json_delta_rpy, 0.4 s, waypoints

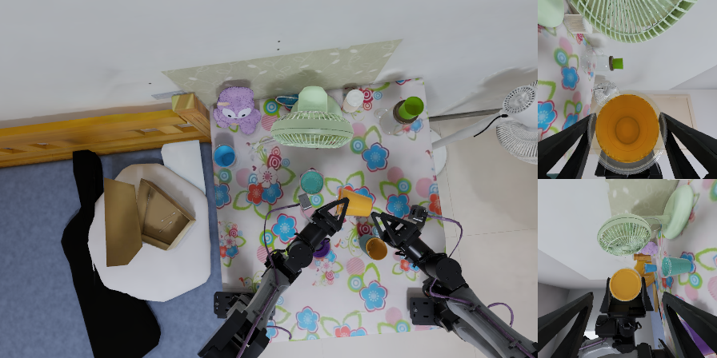R 292 -73 216, 69 72 -2, -2 -1 -100, 86. L 329 27 219, 75 -67 -1, 1 -1 100, 80. Camera 329 162 1057, 7 7 -99, 1 -100 -7

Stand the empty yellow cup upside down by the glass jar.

{"right": {"position": {"x": 19.8, "y": 32.1, "z": 2.0}, "rotation": {"roll": 0.0, "pitch": -0.2, "yaw": 0.3}, "grip": 0.94}, "left": {"position": {"x": 0.0, "y": 0.3, "z": -1.3}, "rotation": {"roll": 0.2, "pitch": 0.3, "yaw": -0.4}, "grip": 0.88}}
